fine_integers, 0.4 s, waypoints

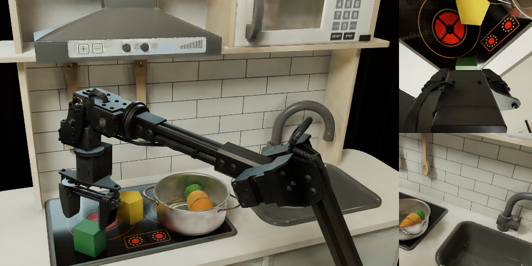R 316 261 59, -5 6 -100, -74 -68 0, 50. Camera -207 318 396, 85 -36 -39, -38 -93 3
31628,26116,5877,-28412,12503,1174,5020

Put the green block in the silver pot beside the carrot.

31410,26251,3450,-28453,12448,1175,5120
